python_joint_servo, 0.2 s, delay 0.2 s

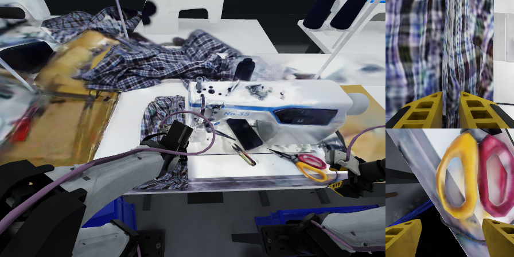R joints -57 97 59 -62 -16 -118, 169 -432 45, 14 28 -95, 86 -51 -2, 67. L joints -31 84 37 -15 -17 -34, 292 129 33, 54 1 -84, 10 -99 5, 15. Camera 17 78 577, 57 -4 -82, -4 -100 3
right.servo_j([-1.001, 1.690, 1.035, -1.083, -0.274, -2.060])
right.gripper.move(0.067)
left.servo_j([-0.545, 1.466, 0.642, -0.254, -0.293, -0.591])
left.gripper.move(0.015)

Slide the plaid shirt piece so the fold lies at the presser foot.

right.gripper.move(0.068)
left.servo_j([-0.559, 1.487, 0.652, -0.229, -0.180, -0.611])
left.gripper.move(0.000)
